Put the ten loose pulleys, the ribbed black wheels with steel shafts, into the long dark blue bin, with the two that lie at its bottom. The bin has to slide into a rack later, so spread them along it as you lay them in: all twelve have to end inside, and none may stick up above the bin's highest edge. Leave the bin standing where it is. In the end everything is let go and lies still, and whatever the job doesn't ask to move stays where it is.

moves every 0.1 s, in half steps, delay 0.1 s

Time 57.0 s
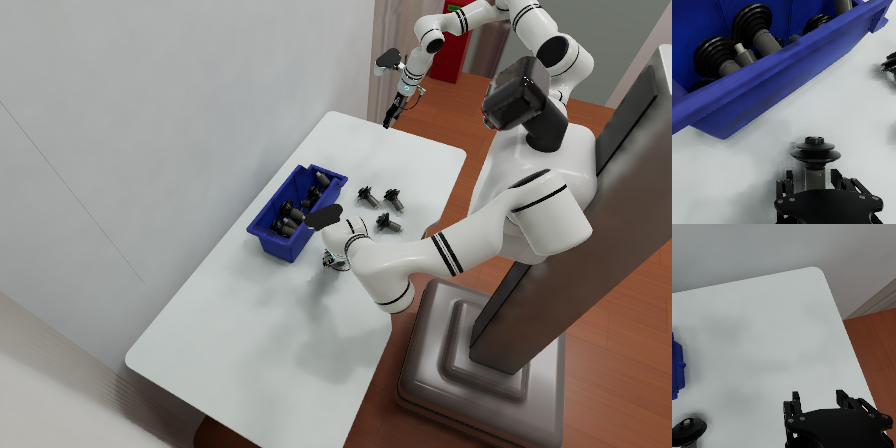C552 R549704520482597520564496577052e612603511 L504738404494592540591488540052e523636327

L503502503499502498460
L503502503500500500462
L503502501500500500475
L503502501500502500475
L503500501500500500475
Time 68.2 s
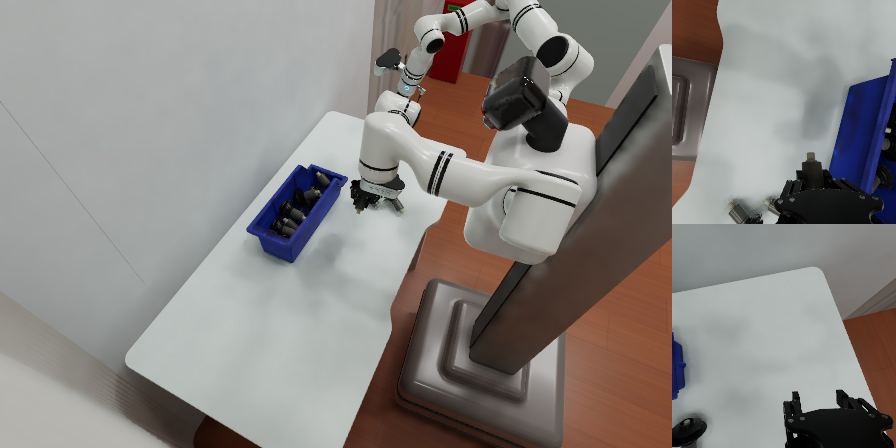C552 R549704520482597520564496577052e612603511 L515702428476597508410475536026e521608372

L391460481468576527490
L391470481466576526490
L391484481462576523490
L389492481461576521490
L391502481457574521490
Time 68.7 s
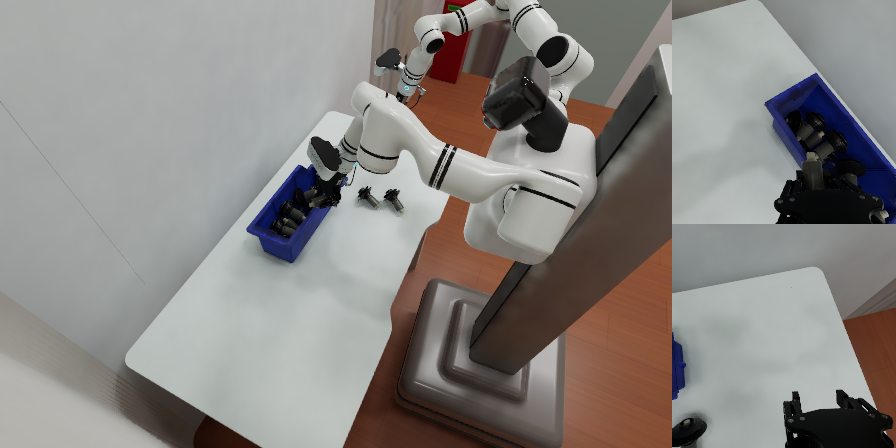C552 R549704520482597520564496577052e612603511 L486696422458591501469485594026e521603372

L393508480454572520490
L408512484456562515490
L419514486460554513490e504542509
L448512490474536510490e501540502
L468514488483518505490
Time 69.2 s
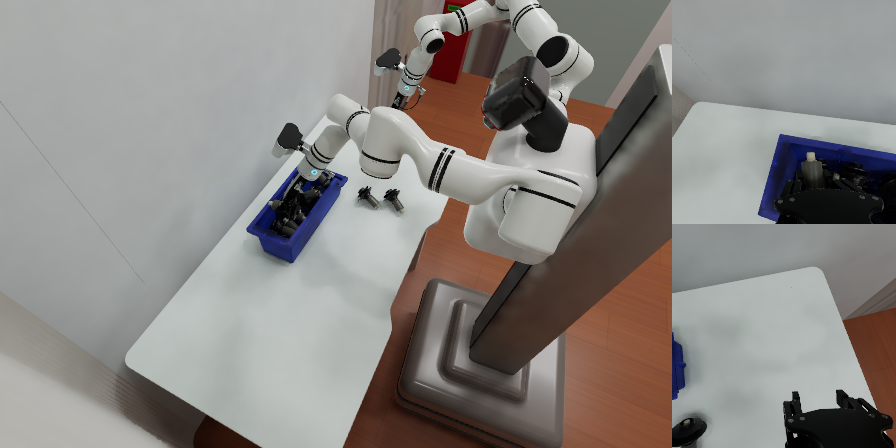C552 R549704520482597520564496577052e612603511 L463697418444583495523520595026e522608375

L486508493492510501490
L497502499
hold
L497498497
hold
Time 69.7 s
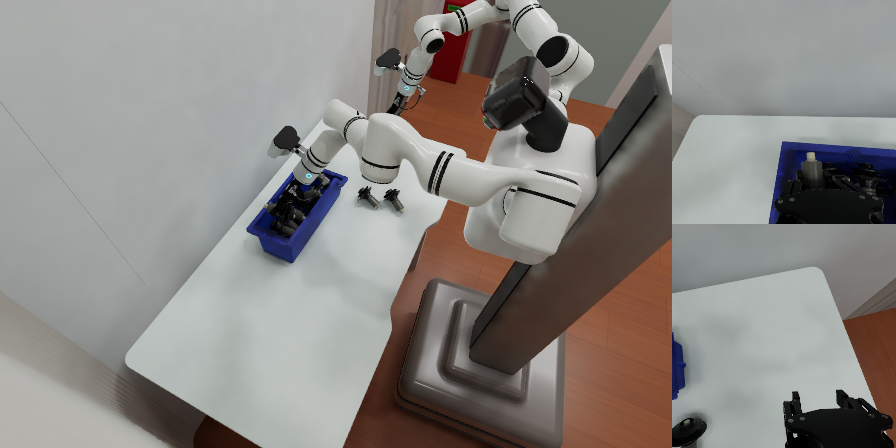C552 R549704520482597520564496577052e612603511 L462698418444582495527524593026e522612373

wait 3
L503522501496520495490
L509542505494540492490
L507562497497530493490
L499572494498516496490
L504568498499508498490e509560496
L507556501e512556501
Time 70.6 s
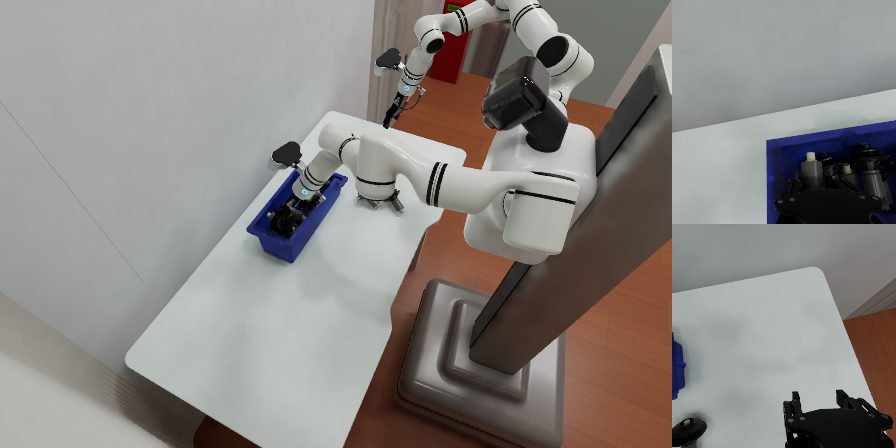C552 R549704520482597520564496577052e612603511 L462712419447585505548525584026e521617369

L505540496
L504526500
L502512504500500500514
L503506501500500500511
L503502501500500500509
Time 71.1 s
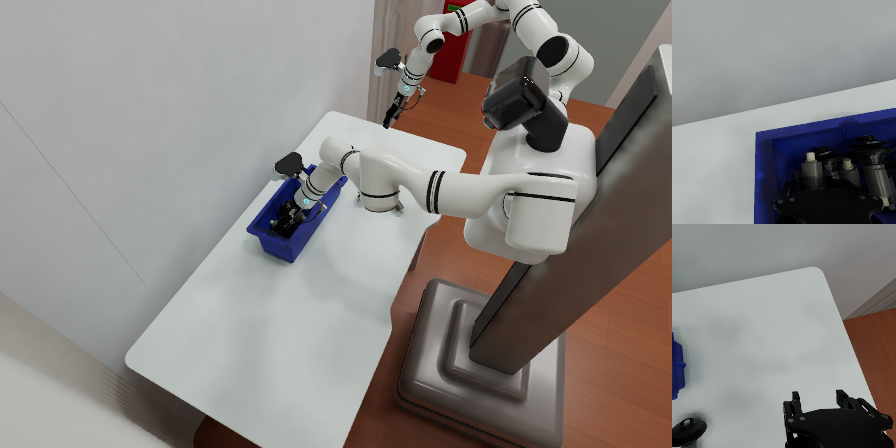C552 R549704520482597520564496577052e612603511 L463718418447585505548525584036e522623369

hold
hold
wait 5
R496504482500500500492 L505482502
R492508466500500500492 L508464503498500496500
R483520427505500496495 L502418505499498494500
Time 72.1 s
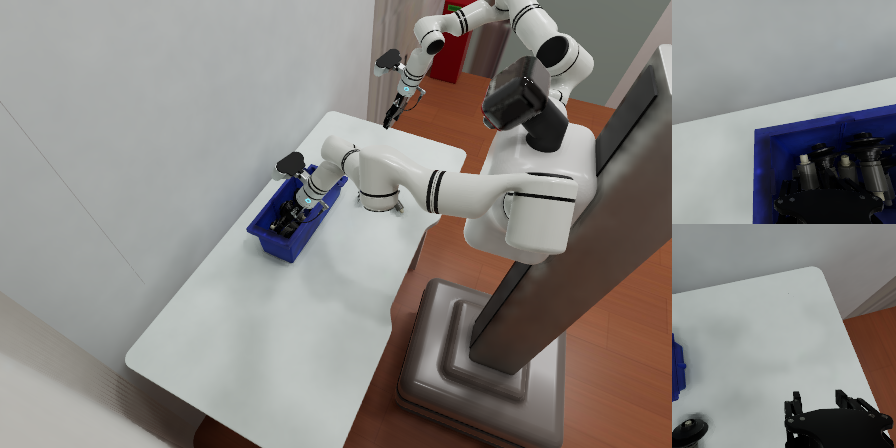C552 R549704518482596520565496576047e610604510 L464716418448586504548525584036e521621368

R477530399510502493500 L502384504502498490500
R465534371512498492500 L499376468502498490500
R464534369517500490500 L497386429500496491500
R464534365519500489500 L500420391500496489500
R465534362517500490500 L504450371500494489500
